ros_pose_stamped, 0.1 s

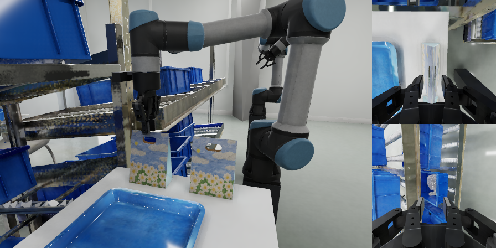R 21 -240 334, 69 0 -72, -72 0 -69, 32. L 340 930 169, 0 0 -100, 1 -100 0, 30. Camera 59 1494 346, 28 -92 -26, -96 -29 0
right_pose: {position: {x: 0.0212, y: -0.2397, z: 0.3338}, orientation: {x: -0.656, y: 0.656, z: -0.263, w: 0.264}}
right_gripper: {position: 0.0316}
left_pose: {position: {x: 0.3400, y: 0.9300, z: 0.1687}, orientation: {x: 1.000, y: 0.003, z: -0.002, w: 0.002}}
left_gripper: {position: 0.0302}

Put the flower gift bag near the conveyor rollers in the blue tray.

right_pose: {position: {x: 0.0212, y: -0.2397, z: 0.3338}, orientation: {x: -0.656, y: 0.657, z: -0.263, w: 0.263}}
right_gripper: {position: 0.0315}
left_pose: {position: {x: 0.3395, y: 0.9293, z: 0.1456}, orientation: {x: 1.000, y: 0.003, z: -0.003, w: 0.002}}
left_gripper: {position: 0.0235}
